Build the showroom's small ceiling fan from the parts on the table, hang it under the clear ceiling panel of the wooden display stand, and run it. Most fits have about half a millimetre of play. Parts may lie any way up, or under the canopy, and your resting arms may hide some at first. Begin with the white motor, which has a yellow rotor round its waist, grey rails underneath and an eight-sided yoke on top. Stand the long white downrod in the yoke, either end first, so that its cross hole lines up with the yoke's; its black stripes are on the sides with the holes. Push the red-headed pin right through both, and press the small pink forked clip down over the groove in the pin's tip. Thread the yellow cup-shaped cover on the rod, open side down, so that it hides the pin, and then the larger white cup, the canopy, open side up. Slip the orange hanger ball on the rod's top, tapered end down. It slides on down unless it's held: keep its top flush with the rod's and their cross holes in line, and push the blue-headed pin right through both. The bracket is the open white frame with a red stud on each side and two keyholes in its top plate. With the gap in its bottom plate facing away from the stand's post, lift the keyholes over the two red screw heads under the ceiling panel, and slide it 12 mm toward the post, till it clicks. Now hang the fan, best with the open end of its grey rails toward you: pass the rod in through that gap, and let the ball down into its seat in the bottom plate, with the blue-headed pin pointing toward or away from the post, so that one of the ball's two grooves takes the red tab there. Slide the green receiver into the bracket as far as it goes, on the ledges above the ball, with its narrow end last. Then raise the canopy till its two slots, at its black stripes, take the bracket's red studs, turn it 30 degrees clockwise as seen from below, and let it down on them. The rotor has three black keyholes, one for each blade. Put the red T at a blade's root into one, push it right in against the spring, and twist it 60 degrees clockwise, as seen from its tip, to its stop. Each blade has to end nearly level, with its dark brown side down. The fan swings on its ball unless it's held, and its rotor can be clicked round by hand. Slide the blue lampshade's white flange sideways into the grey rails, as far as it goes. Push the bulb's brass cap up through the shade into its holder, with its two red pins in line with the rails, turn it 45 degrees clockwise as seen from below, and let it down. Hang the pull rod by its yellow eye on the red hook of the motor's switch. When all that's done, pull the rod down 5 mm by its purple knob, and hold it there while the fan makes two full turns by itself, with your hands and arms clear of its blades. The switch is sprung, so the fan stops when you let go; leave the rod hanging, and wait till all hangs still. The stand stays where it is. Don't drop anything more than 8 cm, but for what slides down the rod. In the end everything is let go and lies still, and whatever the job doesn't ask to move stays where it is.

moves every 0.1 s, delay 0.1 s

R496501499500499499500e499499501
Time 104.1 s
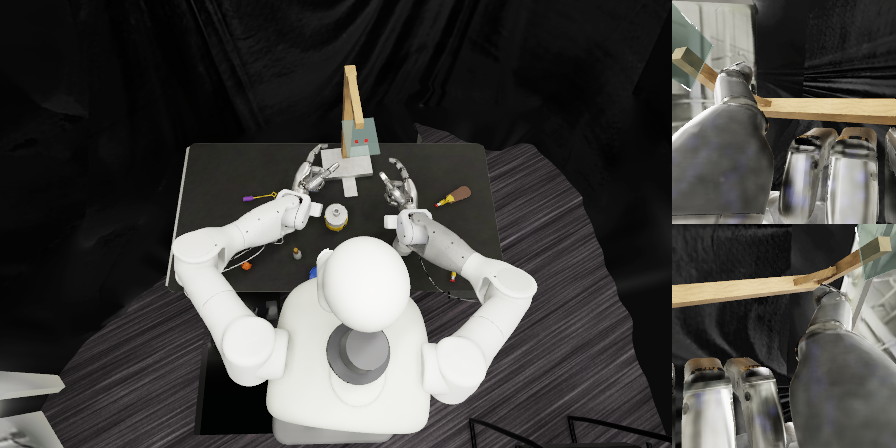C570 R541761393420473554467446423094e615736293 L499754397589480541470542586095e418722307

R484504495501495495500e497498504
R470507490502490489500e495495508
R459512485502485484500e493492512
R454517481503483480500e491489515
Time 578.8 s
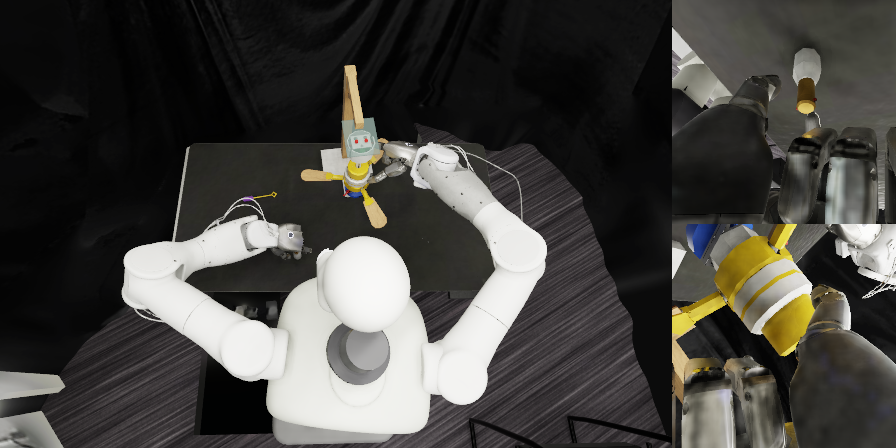C570 R529749390432572487518499402091e605697306 L469802335500600501595500533040e401703292

L500509504e508497512
L500506502e507495510
L501502504500500500491
L501503502500500500491
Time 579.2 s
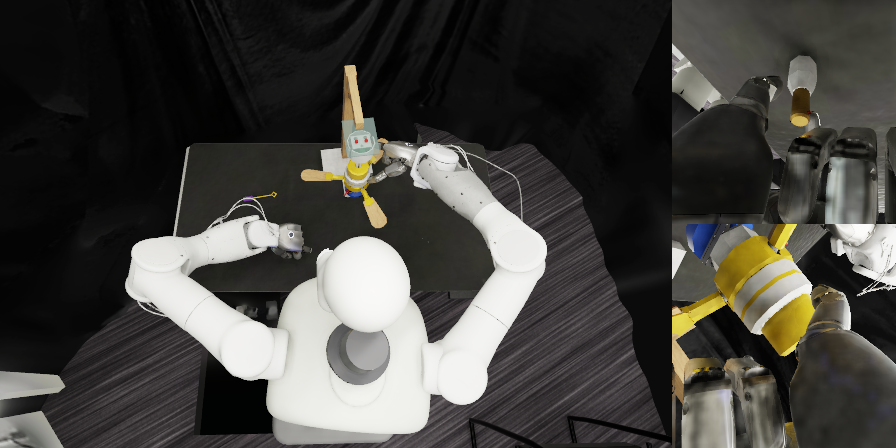C570 R529749390432572487518499402091e605697306 L469805336500600500595500533036e403703296

L501502501500500500489
L500502501500500500492
L500502500500500500479
L500501500500500500482e503496504
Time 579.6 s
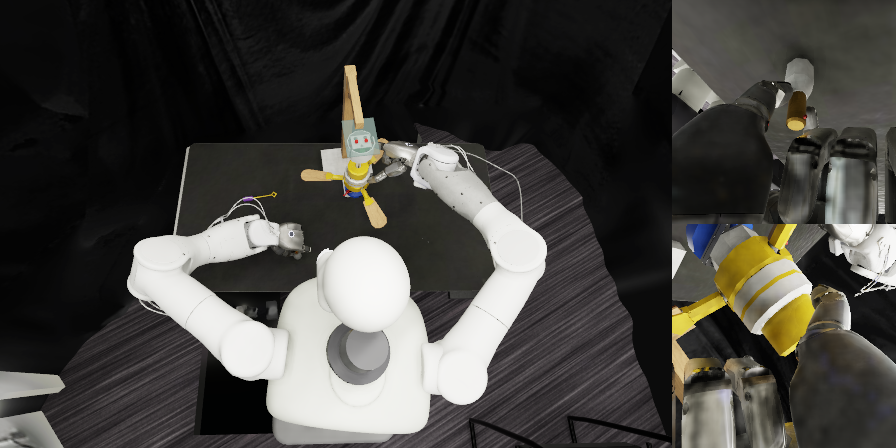C570 R529749390432572487518499402091e605697306 L469805337500600500595500533017e403703297

L500500500500500500491e503495504
L500500501500500500491
L500500500500500500491
L500494500
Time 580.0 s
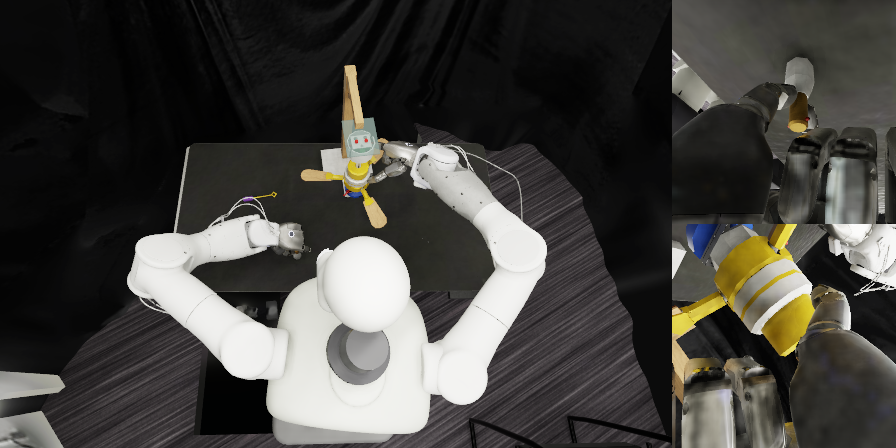C570 R529749390432572487518499402091e605697306 L469805337500600500595499533013e404702297

L500488500
L500486501
L500486501
L500486500
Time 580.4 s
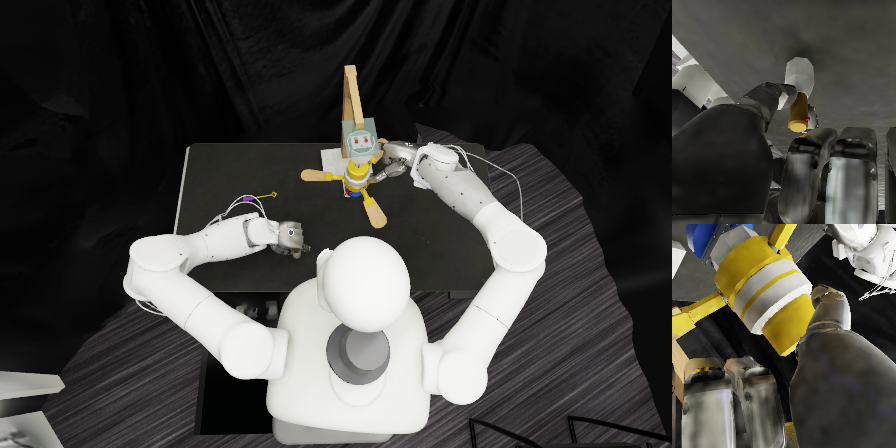C570 R529749390432572487518499402091e605697306 L469801337500600500595500532013e403700296

L500487500
L500493501e501491501
Le502493503
hold
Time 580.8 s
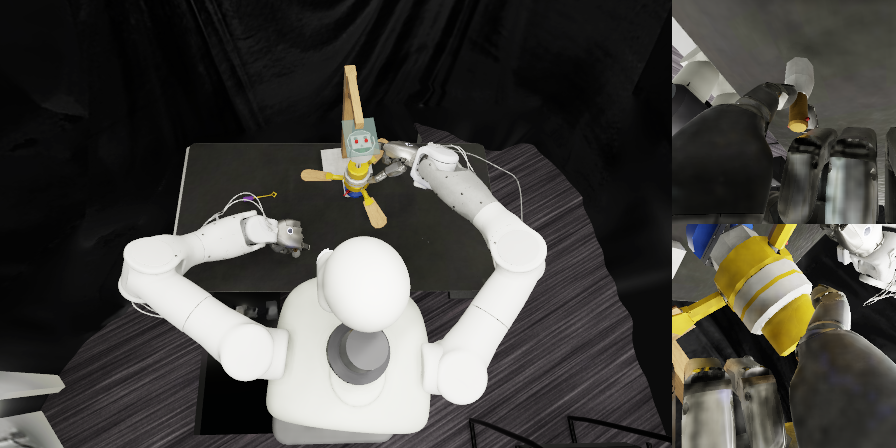C570 R529749390432572487518499402091e605697306 L469797336500600500595500532013e402697294

hold
hold
L505499501500498498491e500501500
L519497503499493494491e501506502
L534495505497487489491e503513504
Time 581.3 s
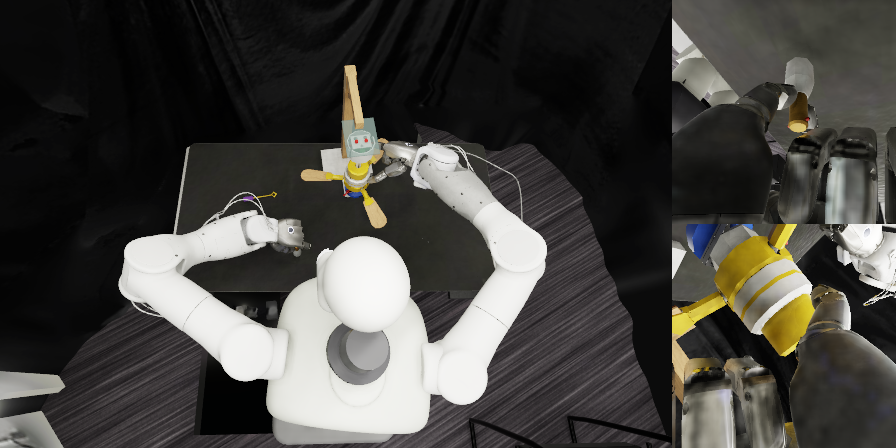C570 R529749390432572487518499402091e605697306 L472796338503600500593497536013e402698295

L545493507495482485491e504519505
L550491509493478483491e505524505
L548490510490475483491e505527503
L543491510487473483491e505529501
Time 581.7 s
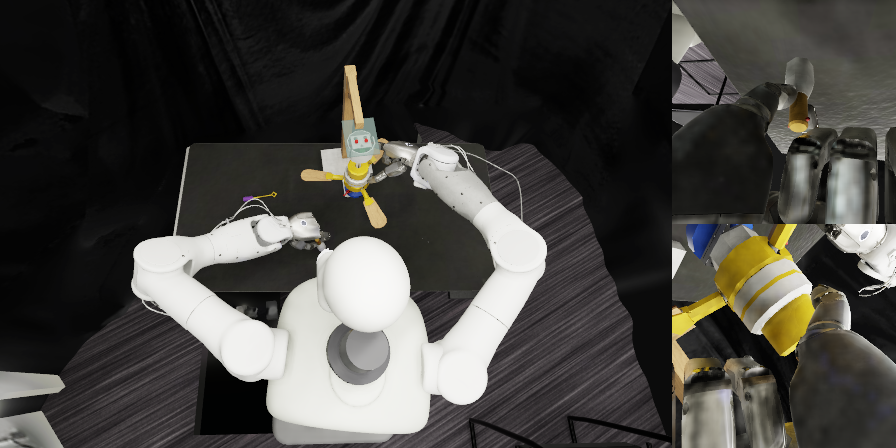C570 R529749390432572487518499402091e605697306 L491792342527596497575481563013e404707297

L535494508485473485491e505529499
L527496507485476487491e504527496
L519498505486479490491e503523495
L511500503488484493491e502517495
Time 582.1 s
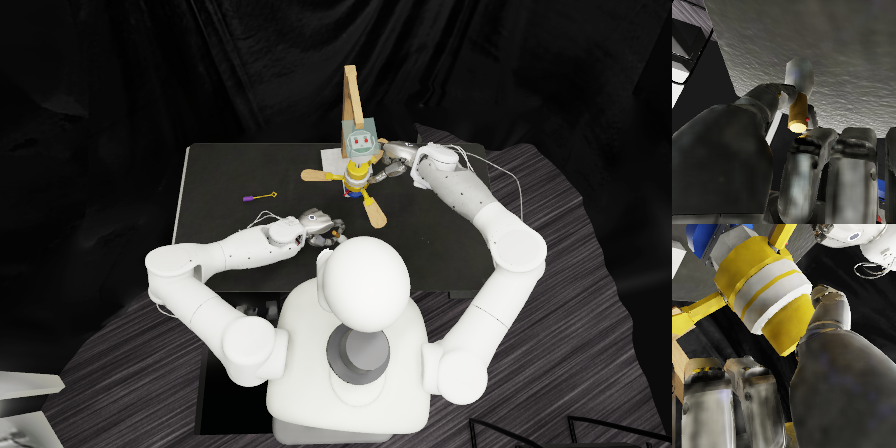C570 R529749390432572487518499402091e605697306 L505789347550586493540483590013e406718296

L505501501492491496491e501510497
L502501500497497499491e501504499
hold
hold
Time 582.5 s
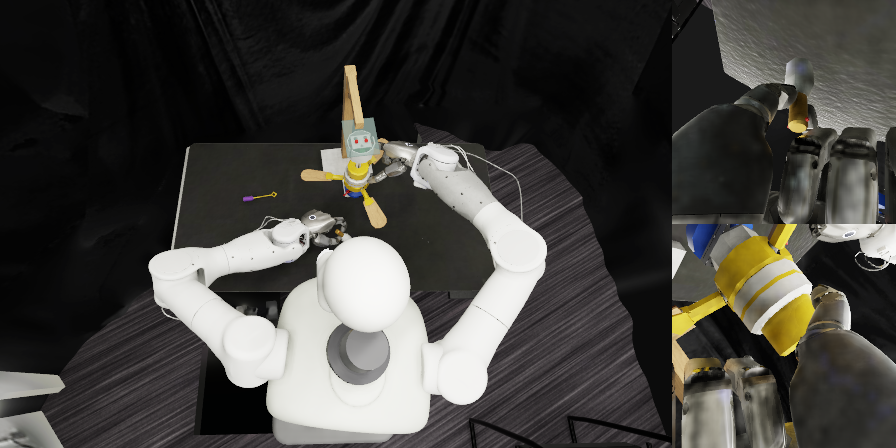C570 R529749390432572487518499402091e606697306 L507789348556583492528490595013e406722295

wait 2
R503504498498503505500e506505497
R513513493493511517500e520519488
R529524488488521528500e535533475
R548532486485529533500e541539463
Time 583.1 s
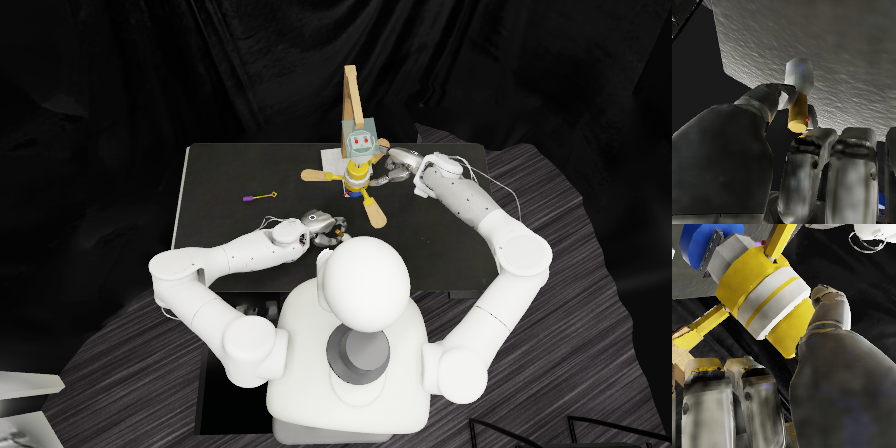C570 R533753388418557490507493400091e611702302 L507789348556583492528490595013e406722295

R560536485484533531500e538536456
R558534485485531523500e529527458
R540523489490520513500e517515472
R516509496497507504500e506505489
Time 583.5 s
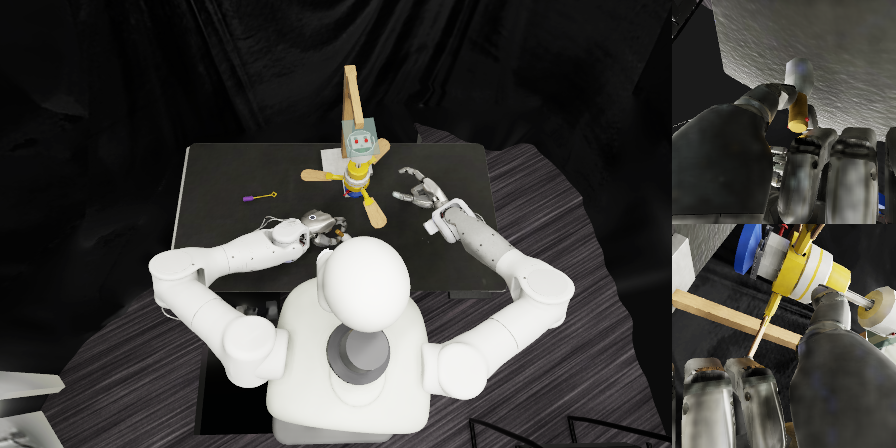C570 R556767382405522522472466410091e626716287 L507789348556583492528490595013e406722295

R503501499
R500500500
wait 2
R499500500500501501500e500501500
R496500500498502504500e500503500
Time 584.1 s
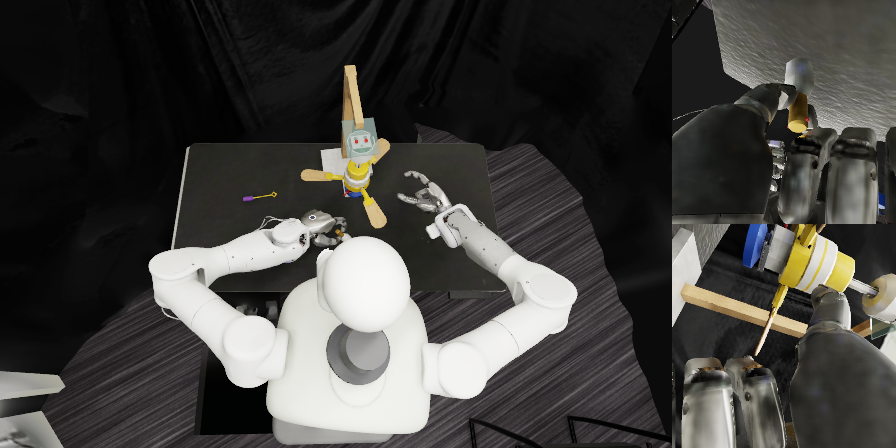C570 R558768381405520525469464412091e627717285 L507789348556583492528490595013e406722295

R493501499496502507500e499505500
R490503498494504510500e498508500
R487504497492505513500e498511500
R486506496490506516500e498513500
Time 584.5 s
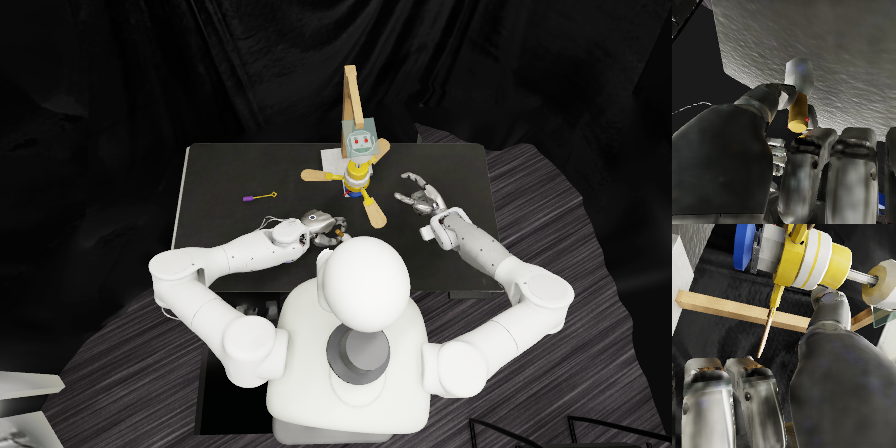C570 R554769380405510529470454416091e627720285 L507789348556583492528490595013e406722295

R485508496487507518500e497515499
R484509495485508519500e497517498
R485512493484509520500e497518497
R485515491482509522500e496520496
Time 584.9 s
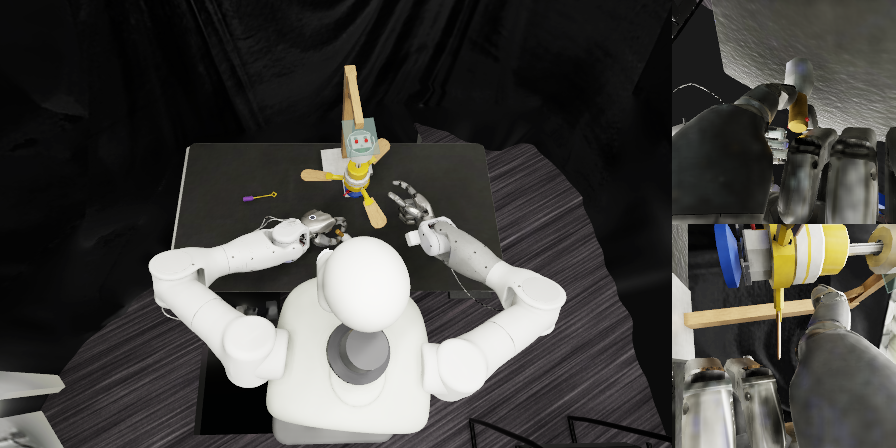C570 R548772378409491540477430432091e626727284 L507789348556583492528490595013e406722295

R485517489480509523500e496521494
R485520487478509523500e496521493
R484522484476509523500e495521491
R484523481475509523500e495521489
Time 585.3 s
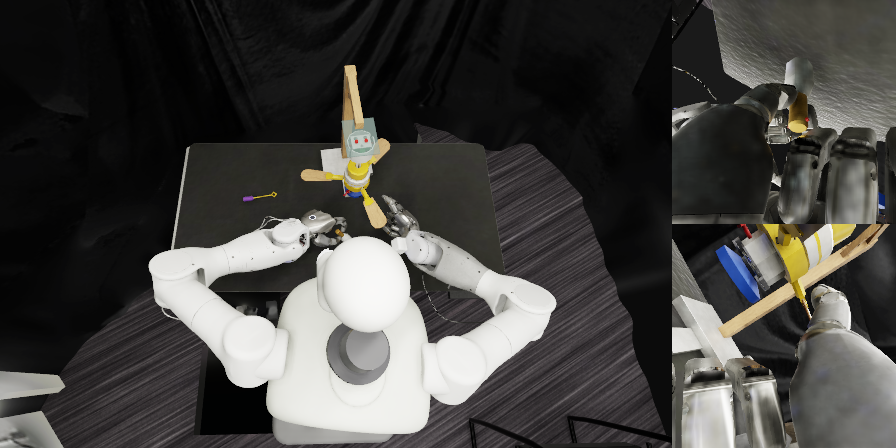C570 R541780372422477558498408461091e624736281 L507789348556583492528490595013e406722295

R484524479475509523500e495521488
R483524476474508523500e495520487
R482522474474507522500e495519486
R482520472475506521500e495518485
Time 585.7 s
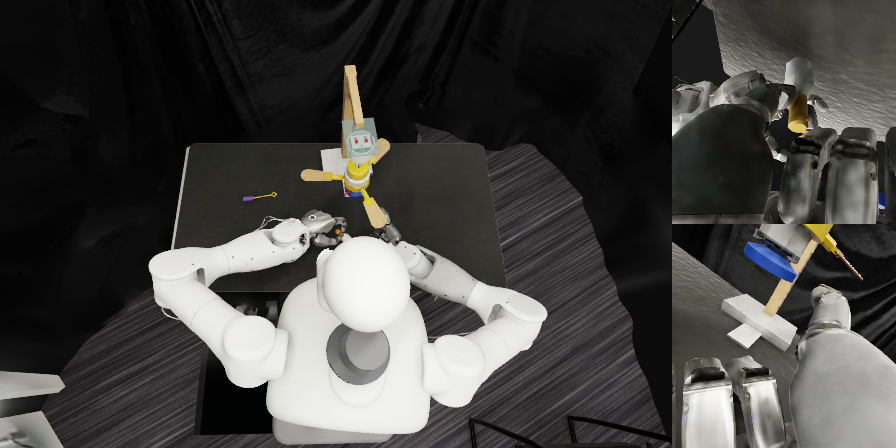C570 R533789362438480576529404498091e622744276 L507789348556583492528490595013e406722295

R482518471475506521500e495517484
R482516471476505520500e495515484
R483513471478504518500e496513484
R484509473479504517500e496511485
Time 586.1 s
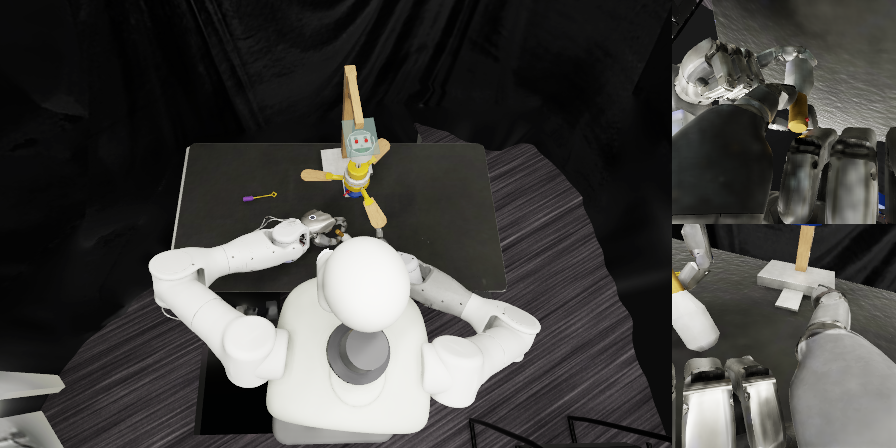C570 R526796350450494586557423528091e620751269 L507789348556583492528490595013e406722295

R485506475481503516500e496510486
R487504478484502514500e497508487
R489502481487502511500e497507489
R491501485490502509500e498505491
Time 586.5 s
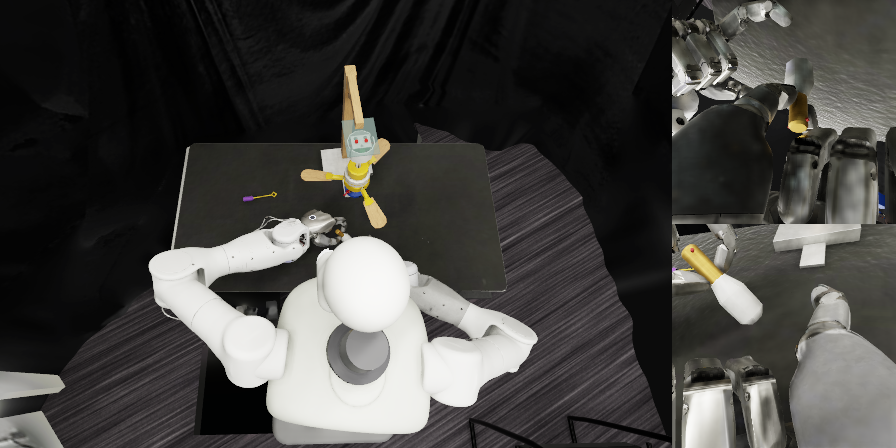C570 R520797340454508588573447543091e619755263 L507789348556583492528490595013e406722295

R493501489492501507500e499503494
R496500493496500504500e499502496
R498500497e500501498
hold
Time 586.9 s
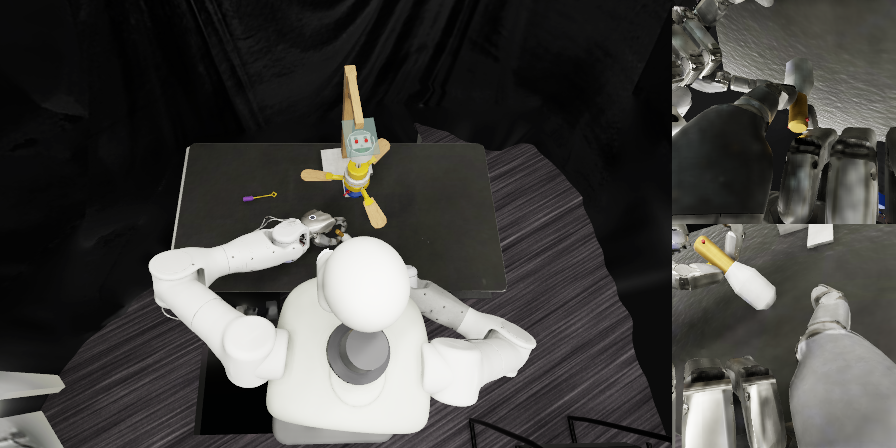C570 R518797336454512588578457546091e618757260 L507789348556583492528490595013e406722295

hold
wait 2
R498499503499500500460
R496499507499500500460
R497500507500500500480
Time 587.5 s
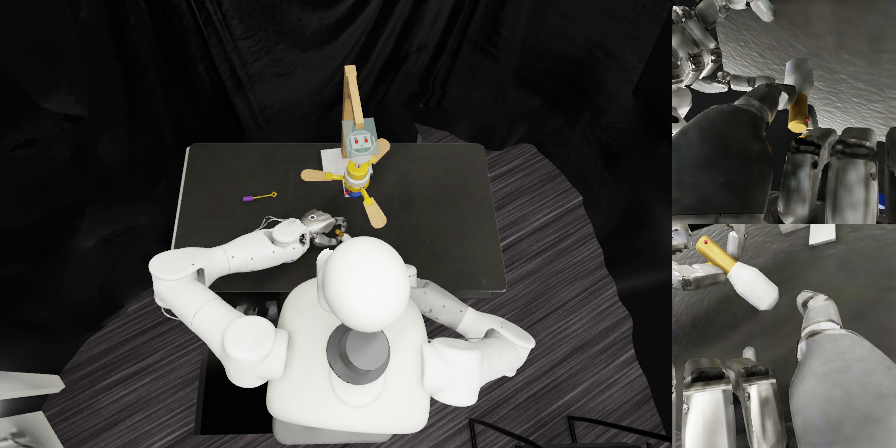C570 R517797337454513588578458547059e618757261 L507789348556583492528490595013e406722295

R498500506
R497500506
R497499506
R498499504
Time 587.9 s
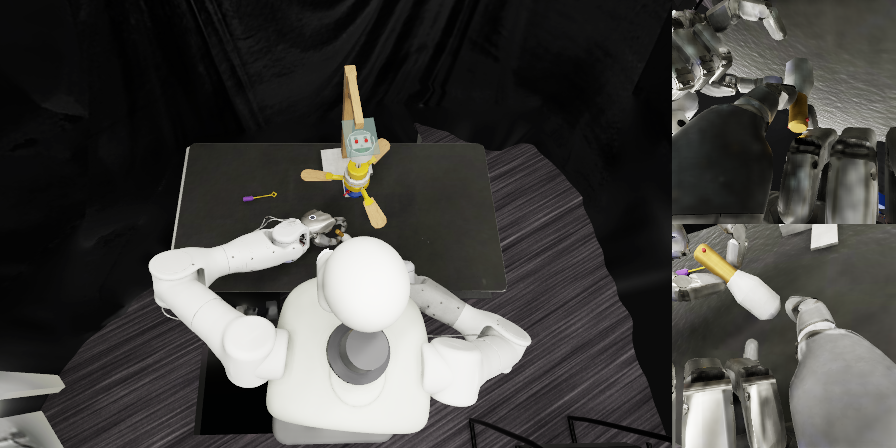C570 R516797339454513588578458547047e616758263 L507789348556583492528490595013e406722295

R499500504
R498501504
R498500504
R498500504
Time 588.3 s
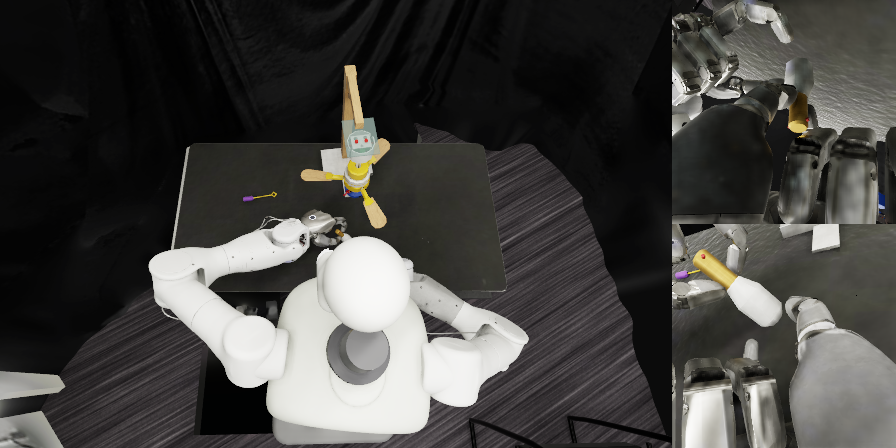C570 R515797341454513588578458547047e615759264 L507789348556583492528490595013e406722295

R498500504
R499500503
R499500503
R498500504
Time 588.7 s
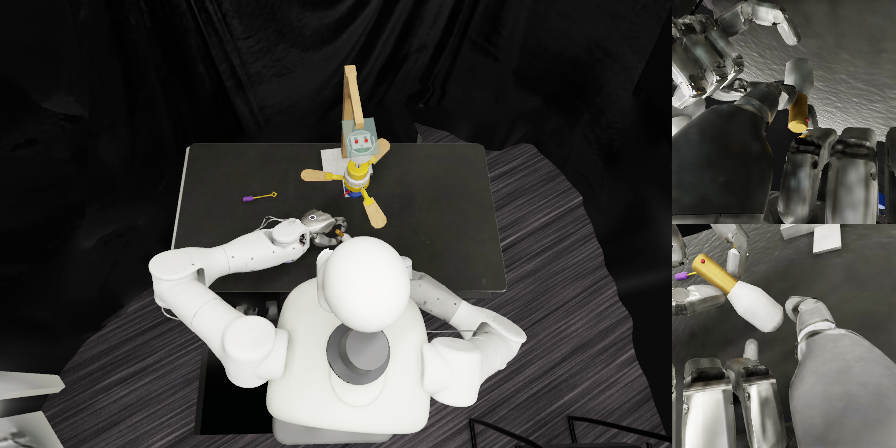C570 R515797343454513588578458547047e614760265 L507789348556583492528490595013e406722295

R498500504
R498500504
R499500503
R499500503499500500494
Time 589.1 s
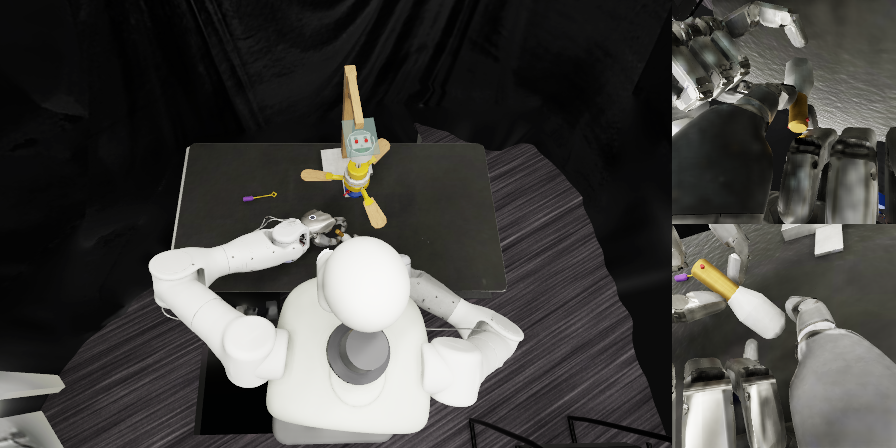C570 R514797344454513588578458547047e613760266 L507789348556583492528490595013e406722295

R499500504499500500494
R499500502
R499500501500500499492
R499500502500500499492
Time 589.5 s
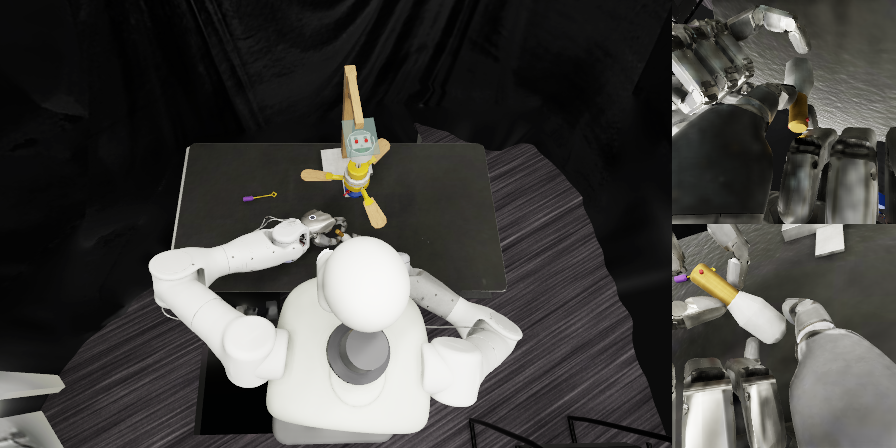C570 R513797345454514588578458547038e612761267 L507789348556583492528490595013e406722295

R500500501500500500467
R500500500500500500470
R500500500500500500477
R500500500500500500477
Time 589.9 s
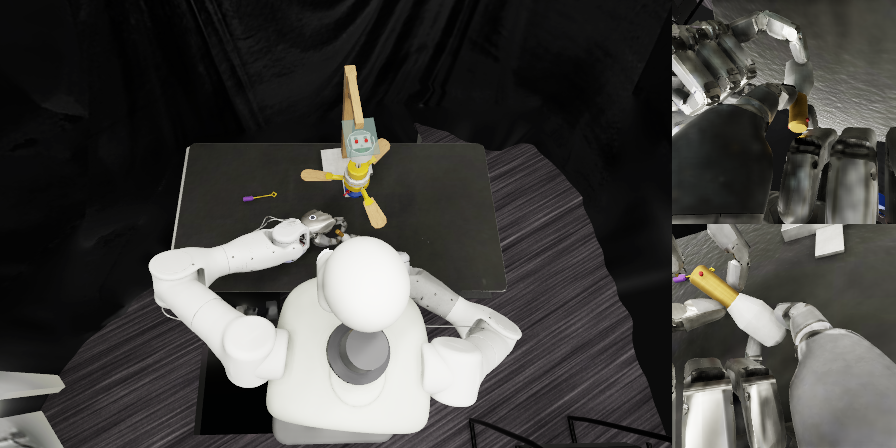C570 R513797346454514588577458547026e612761267 L507789348556583492529490595013e406722295

R500500500500500500477
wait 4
L500500500500500500525
L500500500500500500525
L500500500500500500516
hold
hold
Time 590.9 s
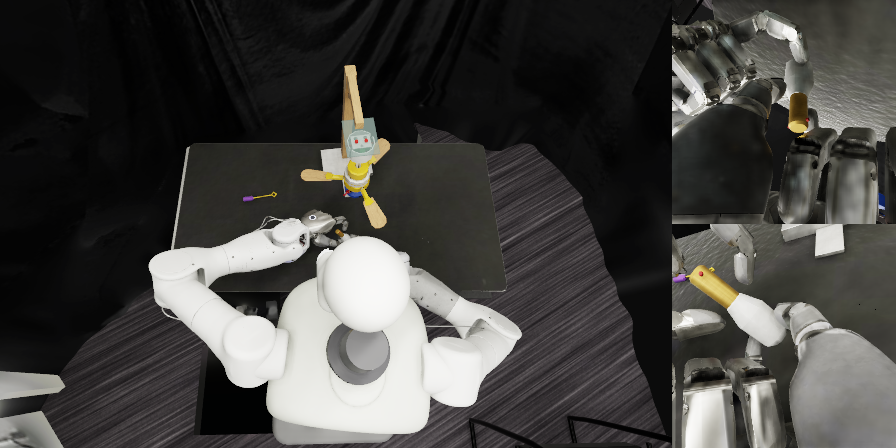C570 R513797346454514588577458547026e612761267 L507789348556583492529490595032e406722295

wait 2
L496496502
L492492504
L490490505
L491492504
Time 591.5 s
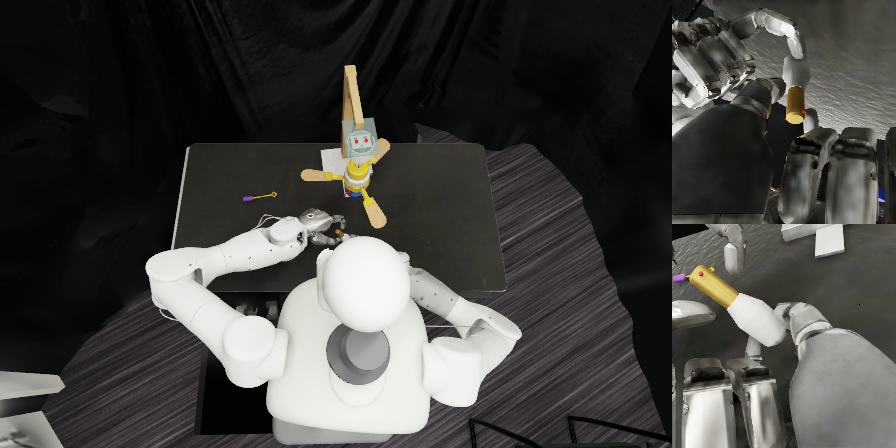C570 R513797346454514588577458547026e612761267 L505787348556583492528490595032e405721294

L492492504
L491491504
L490491504
L495495503
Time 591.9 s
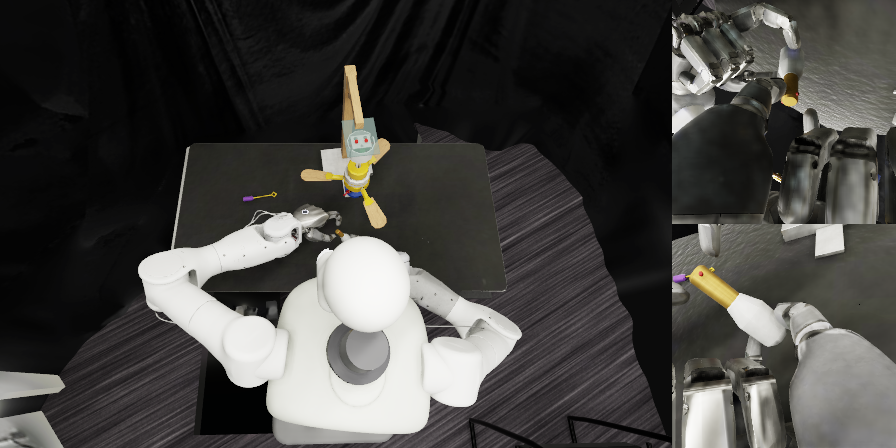C570 R513797346454514588577458547026e612761267 L501784350556583492528490595032e403718292

L497497502
L497496501
L498498501
hold
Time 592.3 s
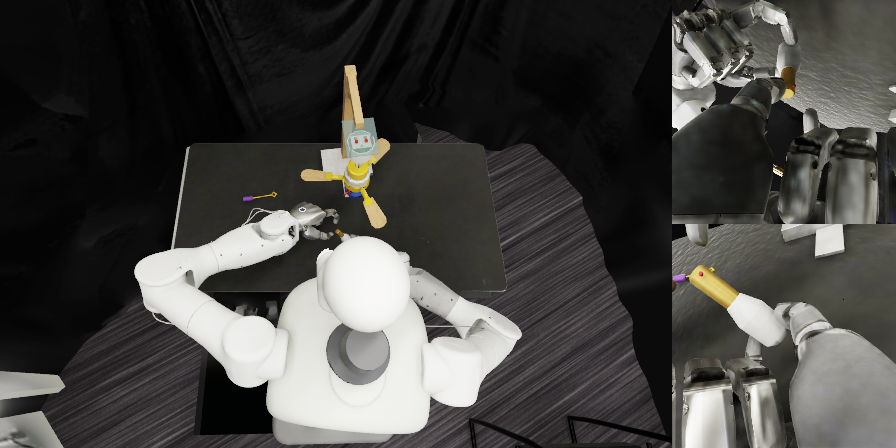C570 R513797346454514588577458547026e612761267 L500782351556583492528490595032e402717291

hold
hold
L499499500500500500540
L499498501500500500540
L500499501500500500538
